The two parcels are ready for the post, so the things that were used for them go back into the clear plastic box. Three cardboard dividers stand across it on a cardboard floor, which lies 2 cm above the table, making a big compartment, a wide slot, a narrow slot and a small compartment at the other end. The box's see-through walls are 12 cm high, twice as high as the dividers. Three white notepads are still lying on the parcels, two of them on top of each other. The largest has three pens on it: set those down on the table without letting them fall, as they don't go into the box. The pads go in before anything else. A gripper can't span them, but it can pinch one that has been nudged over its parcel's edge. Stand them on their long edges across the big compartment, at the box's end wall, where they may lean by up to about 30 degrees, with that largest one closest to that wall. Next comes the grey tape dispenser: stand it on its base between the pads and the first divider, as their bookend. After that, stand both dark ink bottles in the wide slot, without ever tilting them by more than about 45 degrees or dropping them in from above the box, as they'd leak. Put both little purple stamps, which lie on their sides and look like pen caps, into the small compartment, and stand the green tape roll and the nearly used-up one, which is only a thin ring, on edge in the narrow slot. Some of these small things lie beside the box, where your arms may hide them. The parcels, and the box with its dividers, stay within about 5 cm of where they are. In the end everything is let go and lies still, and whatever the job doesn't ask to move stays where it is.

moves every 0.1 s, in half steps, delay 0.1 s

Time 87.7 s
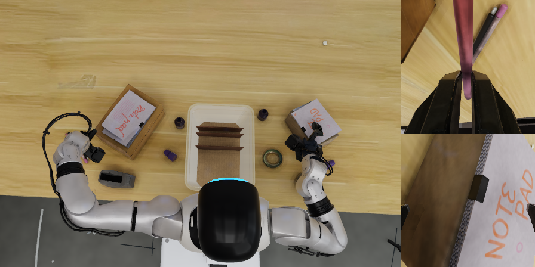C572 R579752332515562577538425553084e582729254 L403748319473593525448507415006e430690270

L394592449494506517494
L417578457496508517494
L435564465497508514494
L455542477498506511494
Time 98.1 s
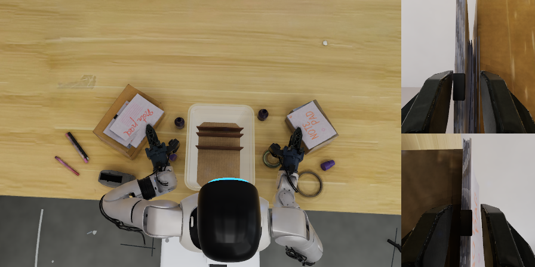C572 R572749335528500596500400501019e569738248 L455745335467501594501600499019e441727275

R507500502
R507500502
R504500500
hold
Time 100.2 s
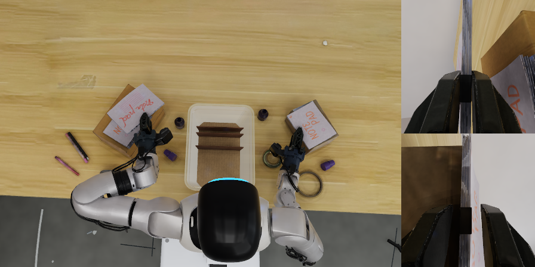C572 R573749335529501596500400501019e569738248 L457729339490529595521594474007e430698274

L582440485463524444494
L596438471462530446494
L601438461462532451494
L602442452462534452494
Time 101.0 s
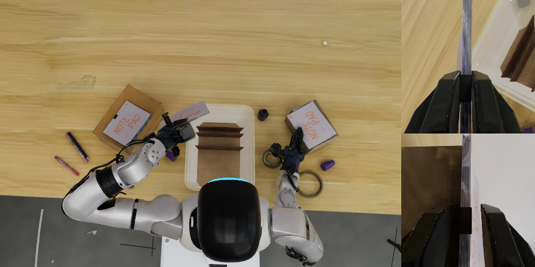C572 R573749335529501596500400501019e569738248 L490710325550558564541549423007e432685272

L583468427460540462494
L576484425455540468494
L572496425453540473494
L555534432451538491494
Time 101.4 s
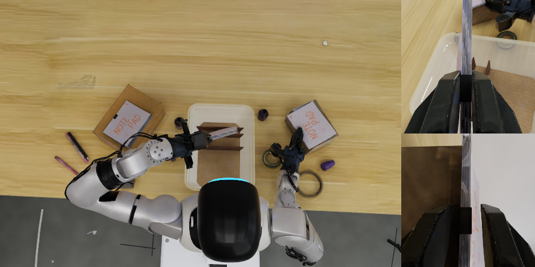C572 R573749335529501596500400501019e569738248 L505706312575558533525521406007e433687279

L538570438450536509494
L519600460462530530494
L505616481474526544494
L497606497486516542494
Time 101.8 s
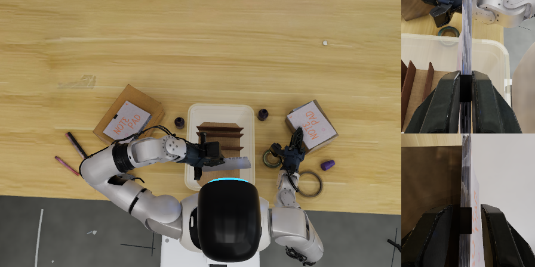C572 R573749335529501596500400501019e569738248 L512719300573568498501496400007e438692291

L494592507493508533494
L494552513499500515494
L497522510500498506494
L499502509
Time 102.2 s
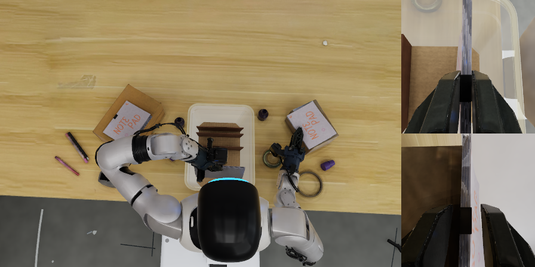C572 R573749335529501596500400501019e569738248 L511733299560579489495491401007e444697299

L502498506
L502496506
L504496505
L503496503
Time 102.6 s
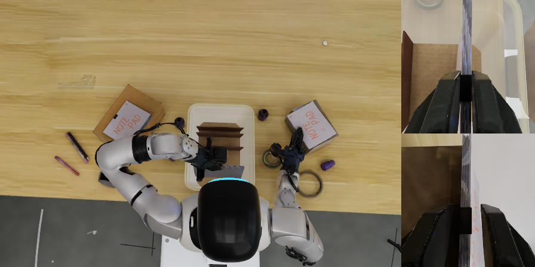C572 R573749335529501596500400501019e569738248 L511734300560580490496490401007e444697299

L503496503
hold
hold
hold
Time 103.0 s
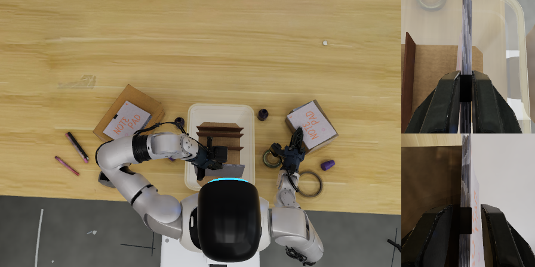C572 R573749335529501596500400501019e569738248 L511733300560579490496491401007e444697299

hold
L502516493504500499494
L503532486508502499494
R503500501 L505546481513502499494
R505502502 L504550483516502498494
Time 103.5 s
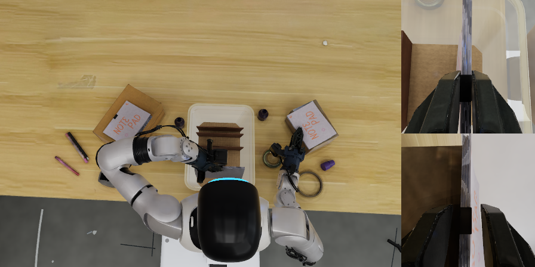C572 R573749335529501596500400501019e569738248 L512737299560579492496493400007e444699298

R505500502500500500480 L501544487513502499494
R503500501500500500480 L500536489508502499494
R503500501500500500493 L502520495
R501502502498500501494 L501510497
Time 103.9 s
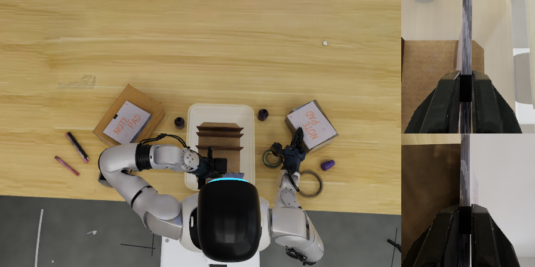C572 R573749335529500596500400500006e569738248 L512744297560580496496499400007e443704297

R500490500498500501494 L501502497500500500514
R500478500500500500494 L501502497500500500511
R495456498496490519494 L500502496500500500507
R491436499496480534494 L499502496
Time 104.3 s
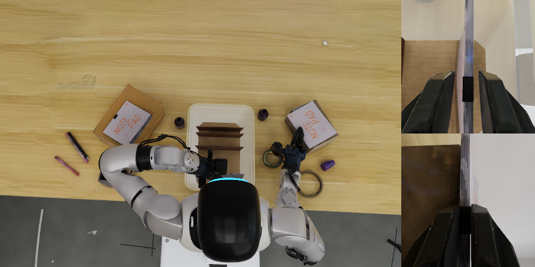C572 R573747335528503596502400502006e571737248 L512744297561579498496500400017e443705297

R470426501490462534494 L498500488492506501500
R452426504485448527494 L497500482486510501500
R437430503480442521494 L497498480483512500500
R425432501476440522494 L498496479483514500500
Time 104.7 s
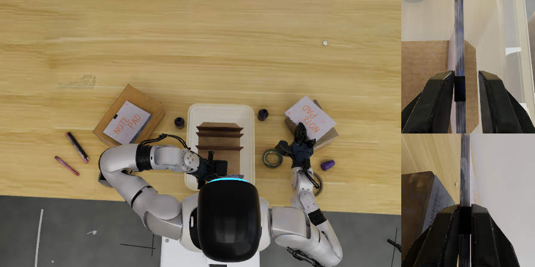C572 R569737335504515599516402514006e579729246 L512744294560579490491494401017e443705297

R416434498472446528494 L498496479483514500500
R409434499470450533494 L497496480484514502500
R405438494467458541494 L492472490489506504500
R406448489463464542494 L487450501491502505500
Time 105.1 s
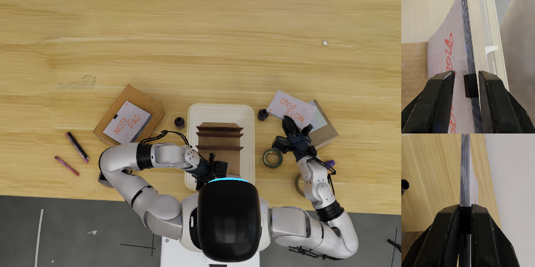C572 R553725336469528591523410536006e586723253 L511743291558578478484484403017e443704297

R405456481457470544494 L456448530508484514500
R405462477453472546494 L427462556523468521500
R402472467448472544494 L413474568537460522500
R401478459445472541494 L416478567540460521500
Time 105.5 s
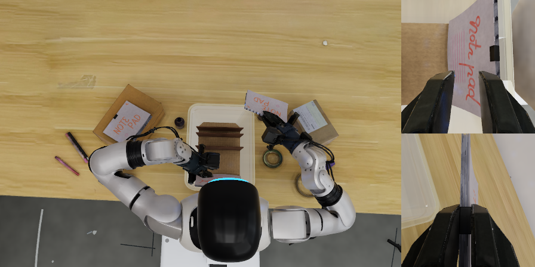C572 R536714334443533575536428559006e585722270 L503735298553584490497491400017e440695294

R398488443442466529494 L420482570544460519516
R399498428443462518494 L420482572544458519516
R415520415446458499494 L417490573544456519523
R430538407451454485494e460464563 L414498572541454518515
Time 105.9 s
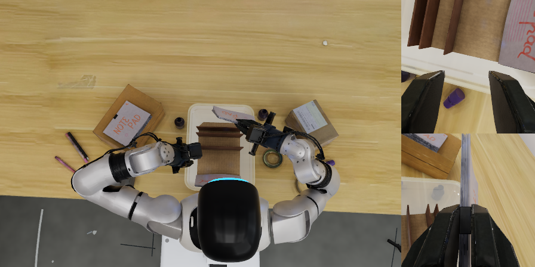C572 R517709323422540549529454584006e578719288 L488732310539588526522518404035e434689282

R453562413451458472494e475466540 L411512569543454518525
R463572416451462468494 L410520571545454517519
R480584437443480470494 L409536563548458518526
R489588450436494473494 L409542559551460521517
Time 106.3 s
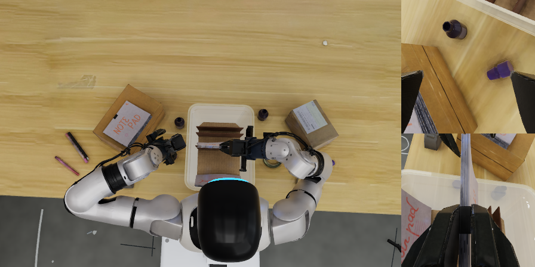C572 R508719309422561516502477597006e572715296 L471736321518582554544543421067e431688273

R495582470444506483494 L411546552554464524512
R498574484455510489494 L412546549557468525505
R498544494477508496494e518504485 L415546540554470524500
R496516506493504498494e521484492 L416544533554470524500
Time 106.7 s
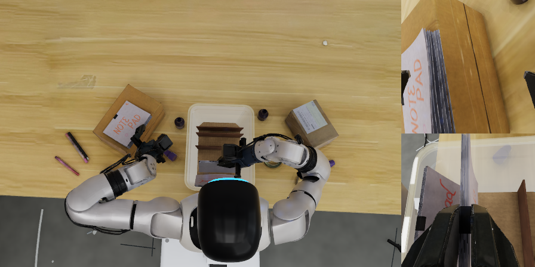C572 R508733303430571497503507600006e572716296 L456747328493564577552568449083e430694271

R495498504 L446524521537482518500
R491494499 L470504512520492512500
R497494503 L489492504508498505500
R498494505 L496496501
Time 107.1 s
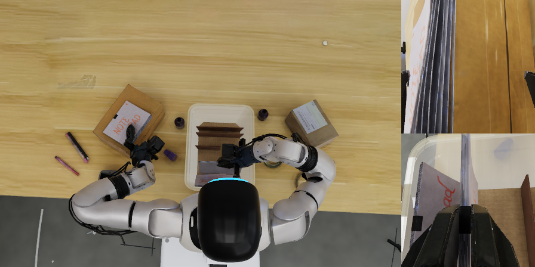C572 R507735303430571496503509600006e574715295 L448751332480547586551580468083e430702271

R498496505
R499498503
hold
hold
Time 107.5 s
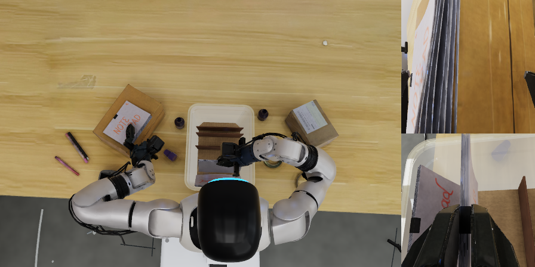C572 R507734303430571497504509600006e574715295 L448751332479546586551581469083e430702271

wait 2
R499516492504500500494 L496514500495502493500
R498534484509500501494 L490526502490502487500
R497546482515500501494 L489530504491502488500
R497548486522500500494e524510467 L491524505497502493500
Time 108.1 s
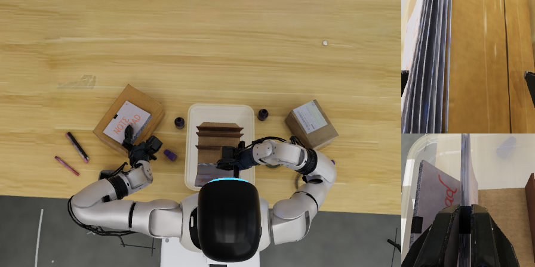C572 R507738301429571497504508600006e575717293 L446753332482548586553578467083e429701270

R498542490519500499494e524502474 L493522498
R496534489511498500494 L497520493493500498500
R492518490 L512522482498500511500
R497508497 L525524475507500523500
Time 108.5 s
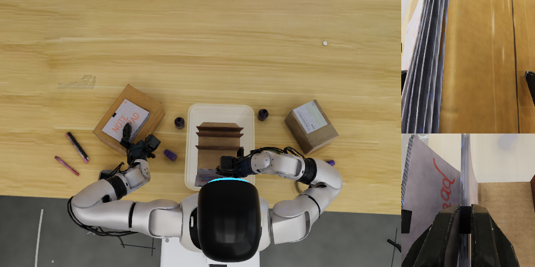C572 R507745299430571503504501600006e578718288 L445754334482546587554579470084e430703270

R499502498503500501514 L535524469512500530500
R502502499503500501511 L538524466510500532500
R501502497502500499508 L526522473502500523500
L512518480495502510500
